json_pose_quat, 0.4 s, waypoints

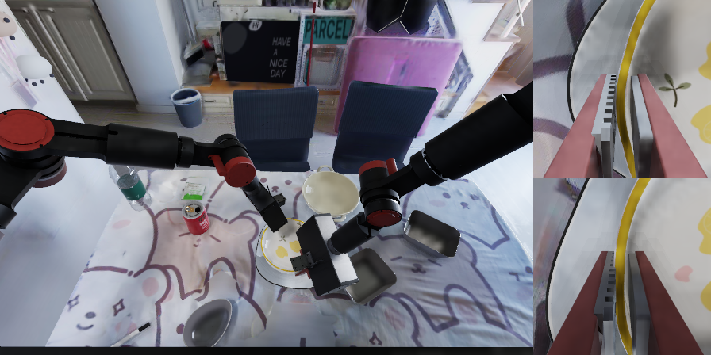R 341 -81 70, 7 33 -94, 95 25 16, 5. L 470 -24 72, 1 -34 -94, -86 -49 17, 7. Base. Head 0 49. Camera 108 0 671, 66 0 -75, 0 -100 0
{"right": {"position": [0.341, -0.081, 0.070], "rotation": [0.070, -0.592, -0.788, -0.154], "gripper": 0.005}, "left": {"position": [0.470, -0.024, 0.072], "rotation": [0.148, 0.858, -0.484, 0.087], "gripper": 0.007}, "base": [0.000, 0.000, 0.000], "head": [0.000, 0.849]}

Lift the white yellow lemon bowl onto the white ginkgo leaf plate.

{"right": {"position": [0.338, -0.087, 0.057], "rotation": [0.066, -0.586, -0.793, -0.156], "gripper": 0.000}, "left": {"position": [0.466, -0.031, 0.059], "rotation": [0.147, 0.860, -0.480, 0.088], "gripper": 0.000}, "base": [-0.001, 0.000, 0.000], "head": [0.000, 0.846]}
